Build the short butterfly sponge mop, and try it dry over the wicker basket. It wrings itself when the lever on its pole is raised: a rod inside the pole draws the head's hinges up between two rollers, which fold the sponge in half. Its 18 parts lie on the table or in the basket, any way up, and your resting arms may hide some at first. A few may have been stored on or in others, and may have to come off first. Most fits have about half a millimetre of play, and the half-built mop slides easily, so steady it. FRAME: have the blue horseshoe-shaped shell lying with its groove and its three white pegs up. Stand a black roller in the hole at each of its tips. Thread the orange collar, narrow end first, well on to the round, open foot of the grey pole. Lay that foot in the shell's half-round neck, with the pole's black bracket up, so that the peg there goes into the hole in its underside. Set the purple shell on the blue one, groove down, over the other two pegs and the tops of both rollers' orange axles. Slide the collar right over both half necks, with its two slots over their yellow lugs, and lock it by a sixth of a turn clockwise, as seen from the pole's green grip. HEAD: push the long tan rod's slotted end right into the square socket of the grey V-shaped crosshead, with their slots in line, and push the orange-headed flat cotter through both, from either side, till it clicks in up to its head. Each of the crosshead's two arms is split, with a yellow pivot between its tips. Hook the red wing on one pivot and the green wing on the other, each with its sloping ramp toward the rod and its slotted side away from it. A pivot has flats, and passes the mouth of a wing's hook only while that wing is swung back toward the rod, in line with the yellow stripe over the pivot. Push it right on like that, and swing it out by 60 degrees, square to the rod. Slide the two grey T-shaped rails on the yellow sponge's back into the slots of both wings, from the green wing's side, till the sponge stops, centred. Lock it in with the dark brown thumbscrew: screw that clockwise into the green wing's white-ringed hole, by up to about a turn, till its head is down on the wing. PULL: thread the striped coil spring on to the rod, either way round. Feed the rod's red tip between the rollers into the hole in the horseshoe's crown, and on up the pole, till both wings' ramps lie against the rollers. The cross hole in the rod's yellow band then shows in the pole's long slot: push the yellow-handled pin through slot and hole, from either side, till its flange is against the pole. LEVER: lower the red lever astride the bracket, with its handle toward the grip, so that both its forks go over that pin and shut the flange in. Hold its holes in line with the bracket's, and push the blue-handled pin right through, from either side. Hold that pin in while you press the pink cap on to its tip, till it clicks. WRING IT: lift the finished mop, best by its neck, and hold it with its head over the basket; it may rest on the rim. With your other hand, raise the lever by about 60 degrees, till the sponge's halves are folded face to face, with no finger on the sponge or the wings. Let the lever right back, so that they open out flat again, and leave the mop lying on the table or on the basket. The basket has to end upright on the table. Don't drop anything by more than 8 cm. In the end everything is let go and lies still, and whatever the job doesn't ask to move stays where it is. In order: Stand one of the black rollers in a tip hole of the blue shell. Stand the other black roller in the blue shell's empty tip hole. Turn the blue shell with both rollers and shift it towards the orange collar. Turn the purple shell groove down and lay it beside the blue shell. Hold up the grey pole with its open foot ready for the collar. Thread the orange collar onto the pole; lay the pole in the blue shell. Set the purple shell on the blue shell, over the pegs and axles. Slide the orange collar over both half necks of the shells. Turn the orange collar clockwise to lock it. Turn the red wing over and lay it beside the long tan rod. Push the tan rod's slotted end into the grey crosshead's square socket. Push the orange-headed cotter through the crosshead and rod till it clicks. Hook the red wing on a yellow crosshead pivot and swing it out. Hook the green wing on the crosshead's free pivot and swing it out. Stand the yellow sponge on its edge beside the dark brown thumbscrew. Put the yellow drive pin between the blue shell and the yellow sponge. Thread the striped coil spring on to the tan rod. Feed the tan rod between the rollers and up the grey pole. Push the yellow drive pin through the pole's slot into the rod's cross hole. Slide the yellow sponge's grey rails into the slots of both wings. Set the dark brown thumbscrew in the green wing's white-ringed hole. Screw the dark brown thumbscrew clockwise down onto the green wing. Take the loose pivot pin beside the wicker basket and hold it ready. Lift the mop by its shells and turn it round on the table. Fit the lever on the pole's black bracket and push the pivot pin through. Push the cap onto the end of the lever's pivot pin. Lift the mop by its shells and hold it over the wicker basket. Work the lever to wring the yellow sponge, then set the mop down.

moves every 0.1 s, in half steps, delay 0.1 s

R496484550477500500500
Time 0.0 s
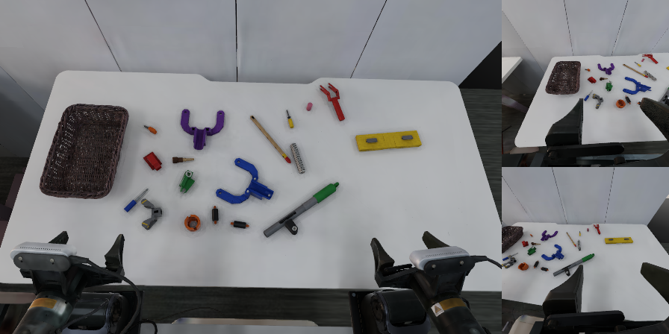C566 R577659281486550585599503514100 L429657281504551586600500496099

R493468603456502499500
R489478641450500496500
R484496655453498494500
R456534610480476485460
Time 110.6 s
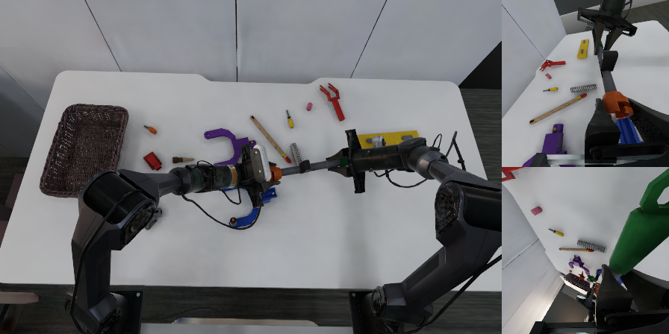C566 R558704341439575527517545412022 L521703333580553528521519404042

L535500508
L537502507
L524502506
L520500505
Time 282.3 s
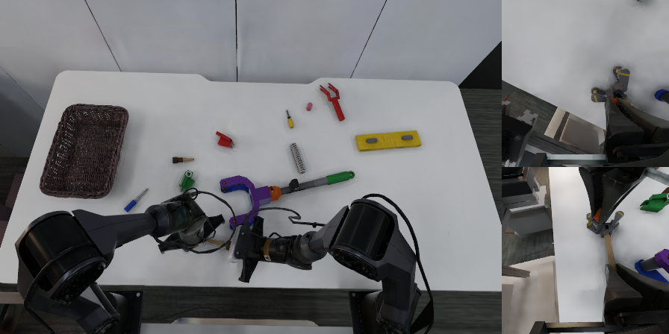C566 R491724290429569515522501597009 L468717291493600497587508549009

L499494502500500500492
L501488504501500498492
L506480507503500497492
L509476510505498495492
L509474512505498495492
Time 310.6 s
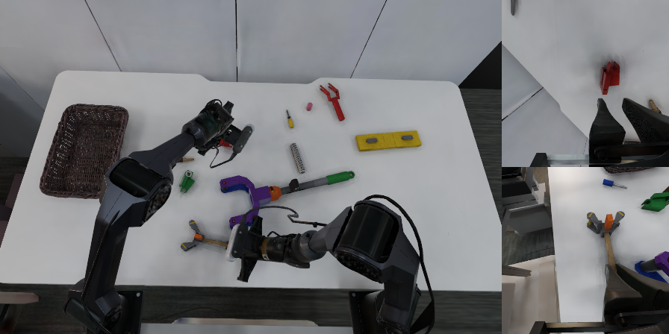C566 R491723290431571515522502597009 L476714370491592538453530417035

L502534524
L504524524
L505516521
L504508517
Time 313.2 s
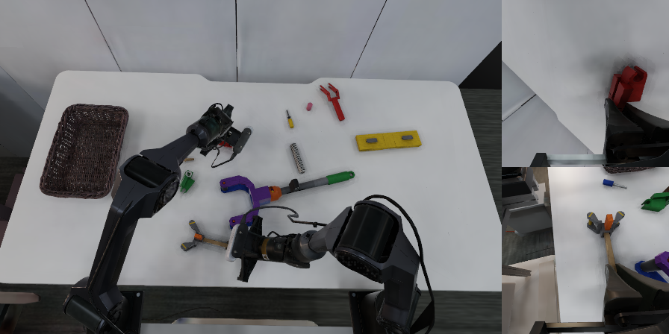C566 R491723290431571515522502597009 L476724376492592539453531417010

hold
hold
hold
L499474496
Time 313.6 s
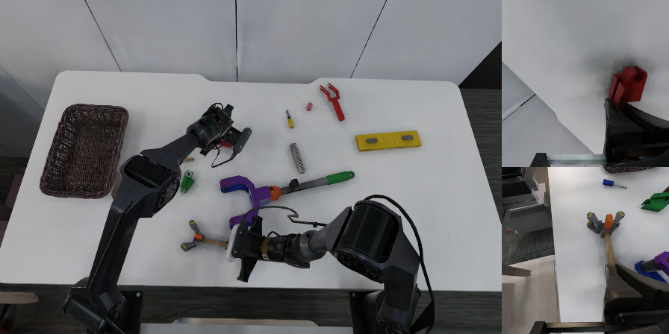C566 R491723290431571515522502597009 L476724376492592539453531417010

L499446496
L500410477499496496492
L504378460500494492492
L491386434495472474492
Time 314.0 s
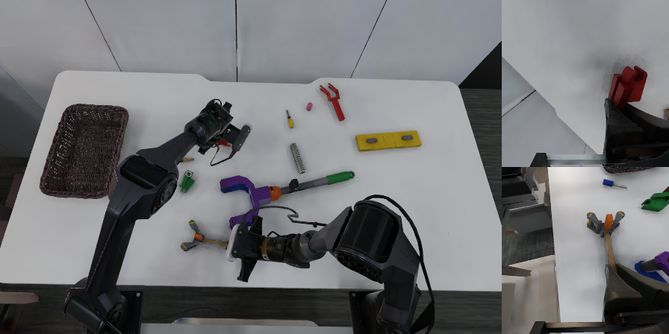C566 R491723290431571515522502597009 L475714373491592537456529415010

L481410410490452459492
L471434396483436451492
L465446397482428447492
L465444404484426446492
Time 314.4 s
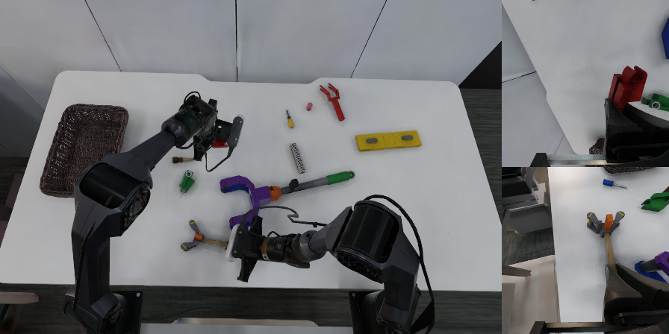C566 R491723290431571515522502597009 L472702359500596529484529406010

L470444409487424448492
L471444410489424449492
L471444412489422449492
L472444414489422449492
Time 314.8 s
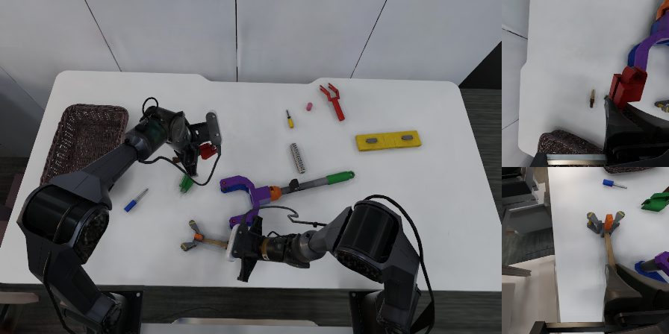C566 R491723290431571515522502597009 L466694342514596523532518407010

L472444416491422449492
L472446416493422448492
L470448417495422448492
L481466418489422451492
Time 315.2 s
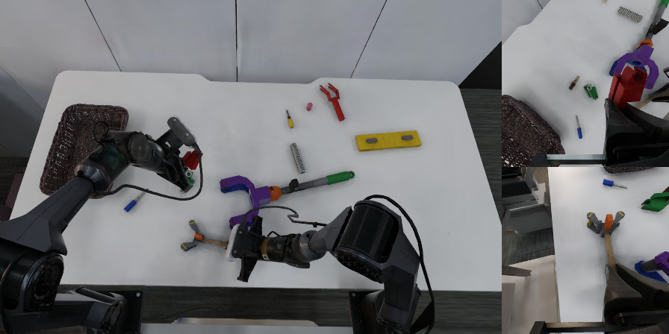C566 R491723290431571514522502597009 L461685327529592526571498430010

L492484420482422455492
L510514419468424463492
L522536418457428470492
L531552413450430476492
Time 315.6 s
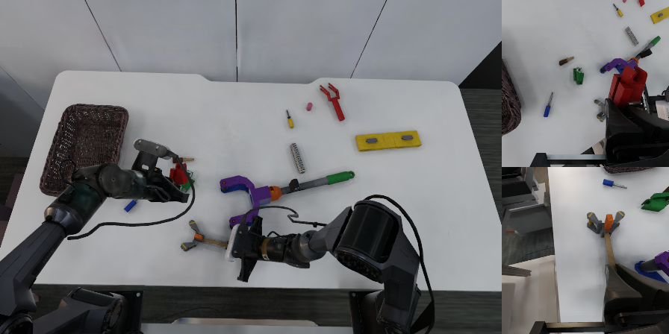C566 R491723290431571514522502597009 L461684311536589526592471473010

L533556411447430479492
L535558411445430485492
L534558409444430490492
L536560406442432498492
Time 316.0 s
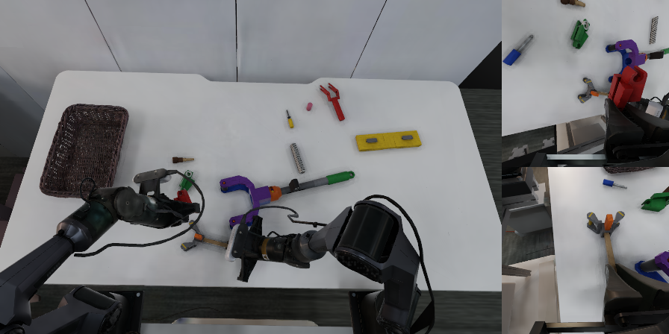C566 R491723290431571514522502597009 L465692298536592513591462514010

L535568402437432506492
L534570398438434516492
L533572396438436524492
L531590413455450524492
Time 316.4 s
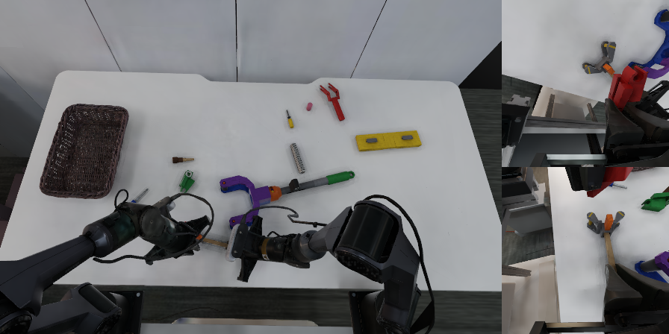C566 R491723290431571514522502597009 L471703282530595492580479556010

L531608428468464519492
L514600465486480510492
L499582494497490503492
L493548506
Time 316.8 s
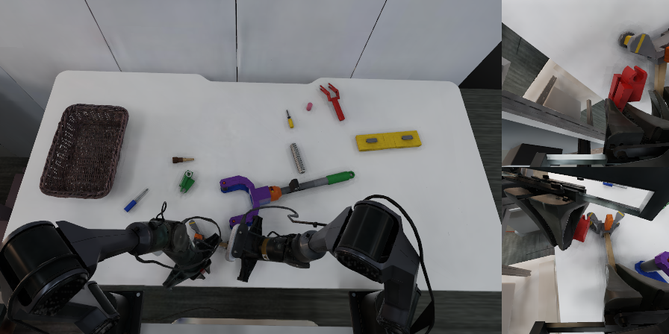C566 R491723290431571514522502597009 L475719272523595479569499573010

L493524504
L492510500
L491506496
L491506496
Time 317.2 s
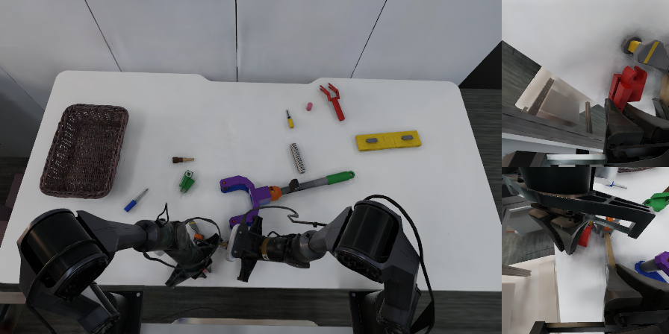C566 R491723290431571514522502597009 L476723273524595480568498573010

L491506496
L493504498
L496502499
hold
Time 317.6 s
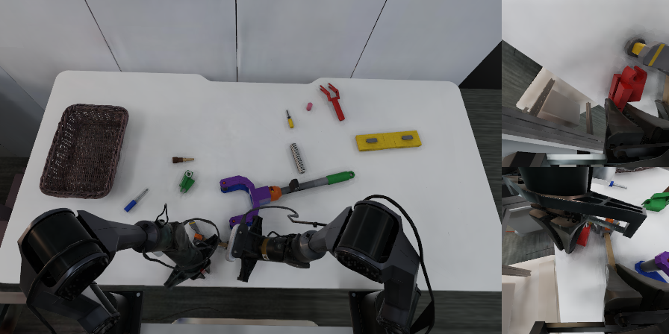C566 R491723290431571514522502597009 L475723273524595480568498573010

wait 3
L494502501501500504492
L489504505503502505492
L489504505503502505492
L493504504
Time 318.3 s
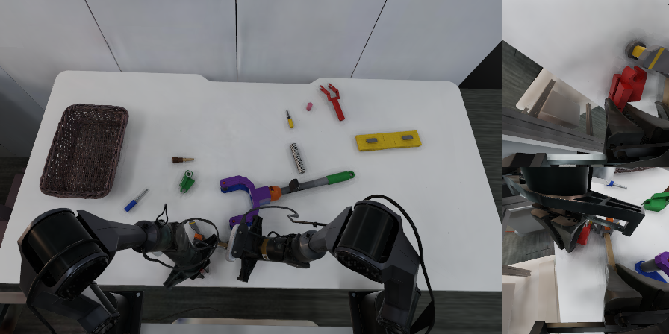C566 R491723290431571514522502597009 L474724273522596481568498573010

L496502501
hold
hold
hold
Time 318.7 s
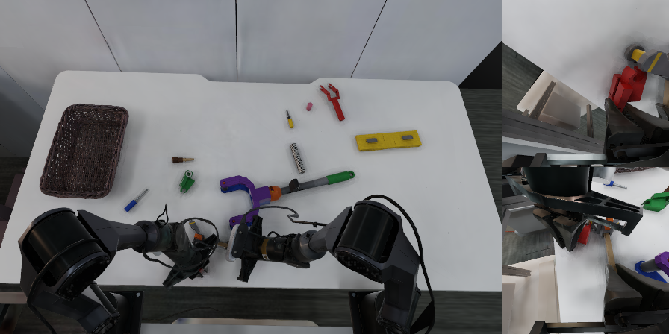C566 R491723290431571514522502597009 L473724273521596482569499573010

hold
hold
hold
L499500502
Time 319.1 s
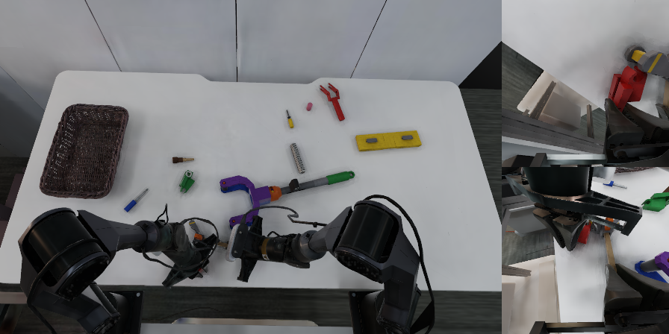C566 R491723290431571514522502597009 L473724274521596482569499573010

L497498503
L495498503
L495500505
L493500506
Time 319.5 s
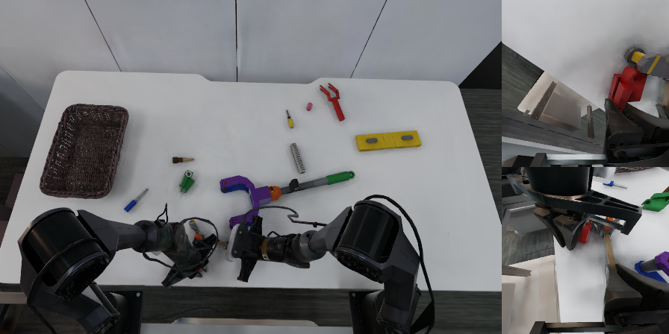C566 R491723290431571514522502597009 L473724274521596482569499573010

L493498506
L492500508
L488500511
L490500511
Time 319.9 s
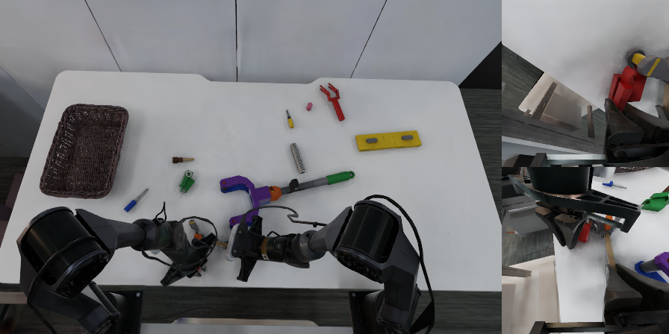C566 R490723291431571515523502597009 L472724274521596480569500572010

L494500508
L496500509
L496500509
L496500509
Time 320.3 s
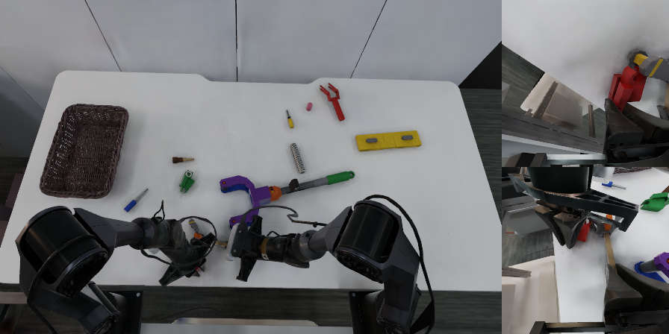C566 R490723291431571515523502597009 L471724274521596480570500572010

L498500509
L498500509
L498500509
L500500506
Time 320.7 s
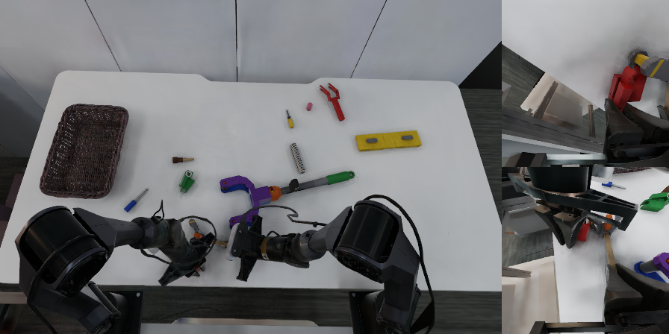C566 R490723291431571515524502597009 L471724274521596480569500572010

L500500506
L500500506
L499502504
L499502504
L501500504
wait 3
L506500500504502499492
L512500499505504497492
L510500499503504497492
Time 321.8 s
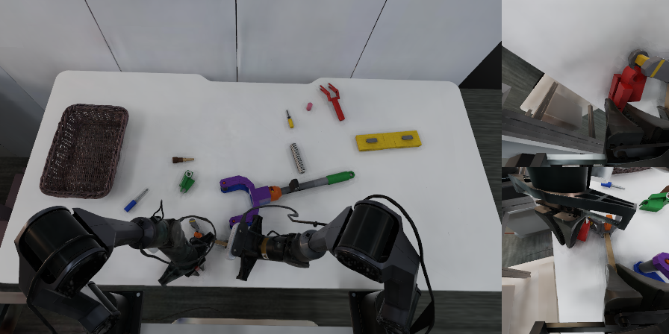C566 R490723291431571515524502597009 L471724274521596481570500572010

L510500499
L510498499
L510498499
L510498499
L510498499
L508498500
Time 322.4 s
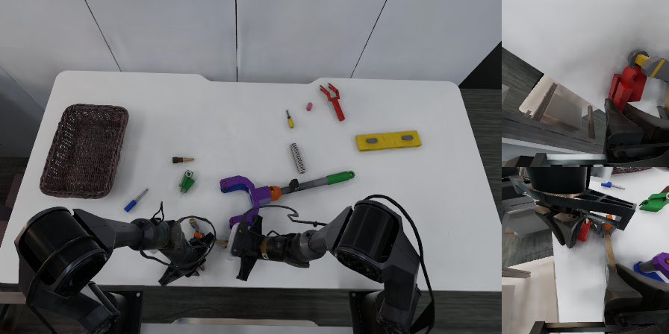C566 R490723291431571515524502597009 L471724274521596482570499572010

L508498500
L506498500
L504500501
R499500504 L503500497
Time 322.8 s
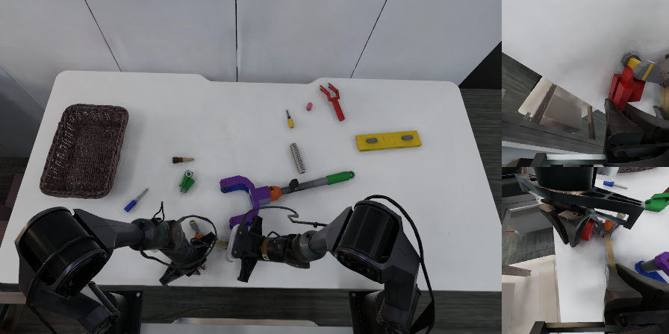C566 R491723290431571514522502597009 L471724275521596483570497571010

R499500504 L503498497
L501498498
hold
hold
